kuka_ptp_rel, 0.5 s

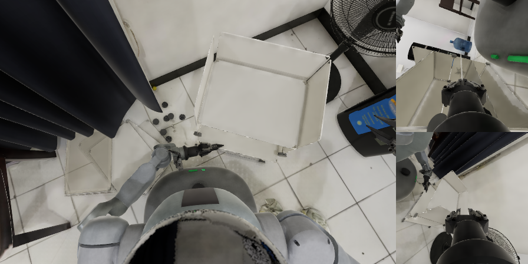R joints -128 40 144 112 46 15 -85, 257 -431 776, 74 51 -45, 56 -9 82, 30. L joints 62 -62 9 -88 70 -42 -7, 302 -118 277, 17 -98 -13, -27 8 -96, 5. Camera 136 5 1243, 24 -1 -97, -4 -100 0

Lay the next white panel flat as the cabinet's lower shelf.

L: PTP_REL {A1 -9.55, A2 -1.38, A3 9.21, A4 11.35, A5 2.95, A6 3.84, A7 -11.36}
L: GRIP(0.0)
